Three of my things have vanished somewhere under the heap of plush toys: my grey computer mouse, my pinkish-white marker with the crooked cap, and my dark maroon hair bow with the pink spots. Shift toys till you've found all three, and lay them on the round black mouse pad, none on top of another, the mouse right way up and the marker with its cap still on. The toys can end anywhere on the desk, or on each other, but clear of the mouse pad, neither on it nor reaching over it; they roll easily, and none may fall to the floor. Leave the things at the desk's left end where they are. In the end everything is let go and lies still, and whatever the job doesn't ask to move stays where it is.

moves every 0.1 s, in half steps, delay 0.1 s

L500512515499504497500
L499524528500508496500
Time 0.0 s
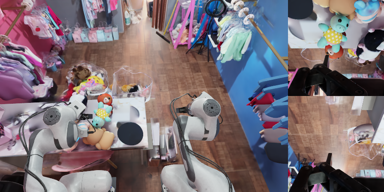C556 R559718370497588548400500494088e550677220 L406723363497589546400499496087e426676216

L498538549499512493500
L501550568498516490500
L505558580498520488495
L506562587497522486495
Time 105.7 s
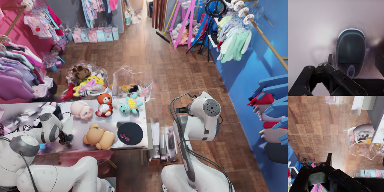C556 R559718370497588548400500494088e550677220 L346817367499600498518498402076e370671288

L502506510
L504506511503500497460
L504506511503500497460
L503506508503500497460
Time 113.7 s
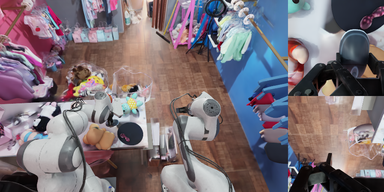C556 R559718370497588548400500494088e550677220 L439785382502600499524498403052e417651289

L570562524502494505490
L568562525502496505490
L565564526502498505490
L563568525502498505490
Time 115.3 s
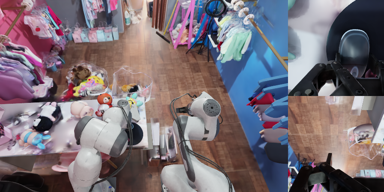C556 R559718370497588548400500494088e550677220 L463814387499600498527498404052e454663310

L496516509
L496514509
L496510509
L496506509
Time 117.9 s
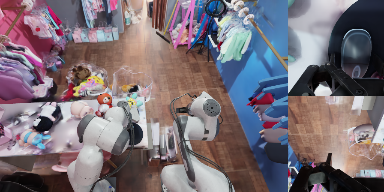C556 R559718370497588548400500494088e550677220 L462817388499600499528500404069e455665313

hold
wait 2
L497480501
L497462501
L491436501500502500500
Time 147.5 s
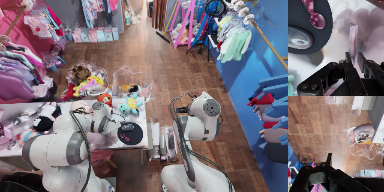C556 R559718370497588548400500494088e550677220 L430798375500600500412500453018e418651293

hold
hold
hold
hold
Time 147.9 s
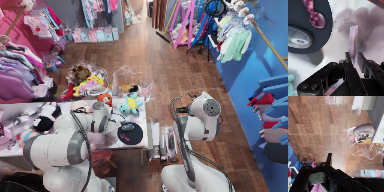C556 R559718370497588548400500494088e550677220 L430798375500600500412500453018e419651293

L528496495500514500490
L555490493500528500490
L581490489500538500490
L591488487500544500490
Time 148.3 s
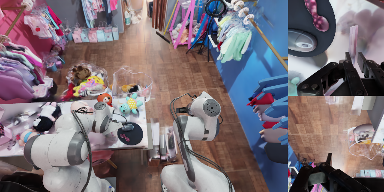C556 R559718370497588548400500494088e550677220 L435798375500600501409500458018e420651293

L591492487498546499490
L587494485498546499490
L584498486498546499490
L584502488498548499490
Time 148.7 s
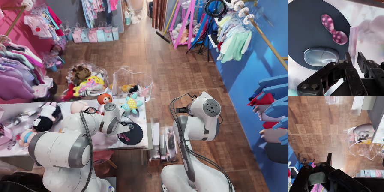C556 R559718370497588548400500494088e550677220 L452797373500600501402501481018e424651294

L584510488497548501490
L582516492498550504490
L579522493500550504490
L579528495500550504490
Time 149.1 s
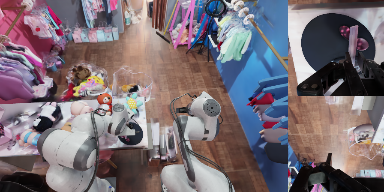C556 R559718370497588548400500494088e550677220 L464798370502600500400502501018e430652294

L575536498500550504490
L569542502503548503490
L545534506503536503490
L528544510503526503490
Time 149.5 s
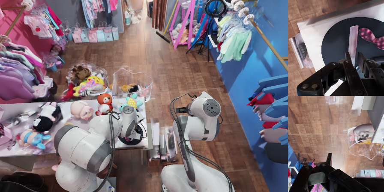C556 R559718370497588548400500494088e550677220 L477802368501600499403502524018e442654295

L517546512503520503490
L512548512504516502490
L503536512504512502490
L497532512502508501490
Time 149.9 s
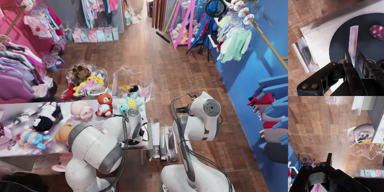C556 R559718370497588548400500494088e550677220 L482808367500600500406500533018e451657297

L493528512
L492526514
L491520511
L491518511
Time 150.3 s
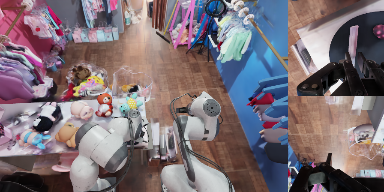C556 R559718370497588548400500494088e550677220 L482812368500600499406500535018e456659299

L493518510
L493520510
L493516510
L493514510
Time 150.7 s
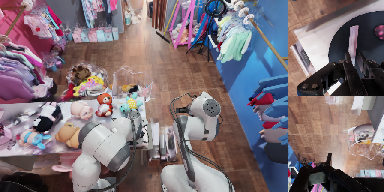C556 R559718370497588548400500494088e550677220 L482815368500600499406500535018e458661300

L493508510
L493506510
L493502510503502499517
L492502508503502499517
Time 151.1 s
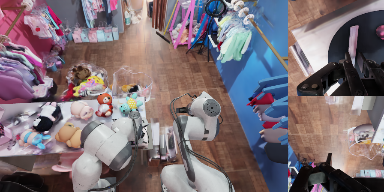C556 R559718370497588548400500494088e550677220 L482817368499600499406500535018e460662301

L492502508503502499517
L492502508501502498508e488498512
L493500506e486498512
L494500504
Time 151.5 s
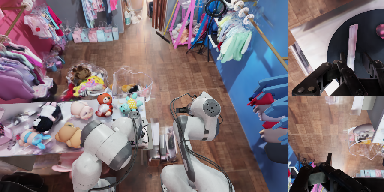C556 R559718370497588548400500494088e550677220 L481817369500600500406500535035e459662302

L497496503
L500496500
L503496499
L503496497
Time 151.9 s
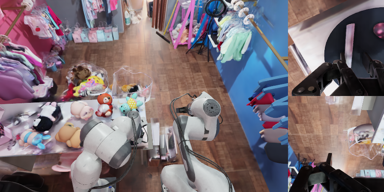C556 R559718370497588548400500494088e550677220 L481817369500600500407500536035e459662303

L501496498
L501496498
L501496498
L501496498
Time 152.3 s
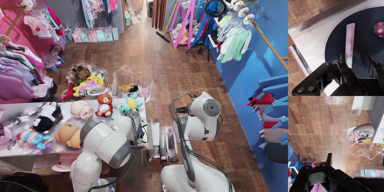C556 R559718370497588548400500494088e550677220 L481817369500600500407500537035e459662303

L500496496
L500498496
L498500495
L498500495
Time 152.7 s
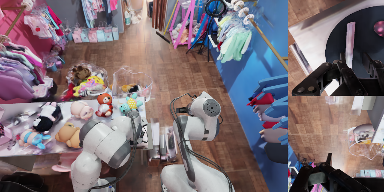C556 R559718370497588548400500494088e550677220 L481817370500600500407500536035e458662303

L498502495
L498500495
L500500496
hold
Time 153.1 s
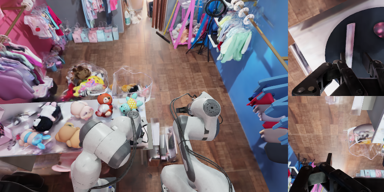C556 R559718370497588548400500494088e550677220 L481817369500600500407500536035e458662302

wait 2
L501482498
L501464498
L501438498
L501418498
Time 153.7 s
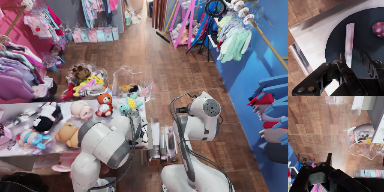C556 R559718370497588548400500494088e550677220 L481814370499600500407499536035e455660301

L501406494499500497516
L502400490499500497516
L501400487499498497531
L503400488498498495521
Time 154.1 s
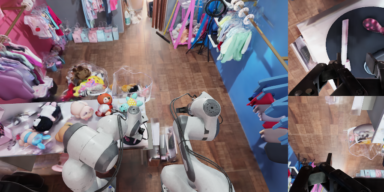C556 R559718370497588548400500494088e550677220 L481800370498600501407498537051e443654296

L503402488498498495536
L505402489498498495529
L504430491497498497519
L502458494499498497510
